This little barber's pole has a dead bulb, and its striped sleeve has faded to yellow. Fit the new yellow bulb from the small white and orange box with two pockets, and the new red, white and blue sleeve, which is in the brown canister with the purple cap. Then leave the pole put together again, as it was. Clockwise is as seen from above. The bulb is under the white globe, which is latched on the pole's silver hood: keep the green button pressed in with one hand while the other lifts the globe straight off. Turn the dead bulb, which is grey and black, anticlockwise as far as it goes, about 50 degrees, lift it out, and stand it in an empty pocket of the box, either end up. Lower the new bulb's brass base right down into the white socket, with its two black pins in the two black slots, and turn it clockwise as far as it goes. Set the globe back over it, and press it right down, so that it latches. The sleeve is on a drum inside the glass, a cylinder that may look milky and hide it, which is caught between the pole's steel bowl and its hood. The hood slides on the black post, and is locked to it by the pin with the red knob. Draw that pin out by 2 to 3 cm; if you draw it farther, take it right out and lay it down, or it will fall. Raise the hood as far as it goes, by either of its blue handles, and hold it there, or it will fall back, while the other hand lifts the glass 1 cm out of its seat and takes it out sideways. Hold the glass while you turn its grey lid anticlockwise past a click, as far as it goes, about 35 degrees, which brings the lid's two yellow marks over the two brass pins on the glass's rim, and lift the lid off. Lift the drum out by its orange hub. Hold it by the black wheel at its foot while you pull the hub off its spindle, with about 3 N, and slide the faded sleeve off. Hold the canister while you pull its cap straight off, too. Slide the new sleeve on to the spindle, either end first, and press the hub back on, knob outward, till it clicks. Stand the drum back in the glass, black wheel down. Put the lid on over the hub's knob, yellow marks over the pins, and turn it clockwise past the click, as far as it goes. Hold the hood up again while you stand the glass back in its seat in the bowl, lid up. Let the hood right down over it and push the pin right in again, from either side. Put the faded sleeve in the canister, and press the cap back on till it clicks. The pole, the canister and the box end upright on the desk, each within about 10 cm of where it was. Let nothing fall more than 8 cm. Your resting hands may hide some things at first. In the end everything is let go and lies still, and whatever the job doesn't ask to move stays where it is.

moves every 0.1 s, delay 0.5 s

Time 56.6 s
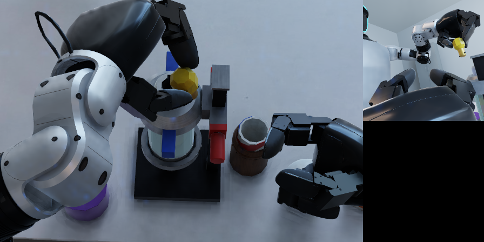C563 R526661324414458471459522589023e547664276 L501646343551586496520494598024e453635298

R500500500500500500505 L496492506502497499490
R500500500500500500505 L496492506502497498490
R500500500500500500505 L496492505502497498490
R500500500500500500505 L497493505502497498490
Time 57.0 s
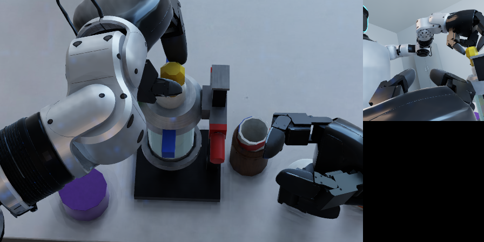C563 R526661324414458471460522589023e547664276 L499652346538592490517504598024e458629300

R500500500500500500505 L498494504
R500500500500500500505 L498496503
R500500500500500500505 L500497501
R500500500500500500505
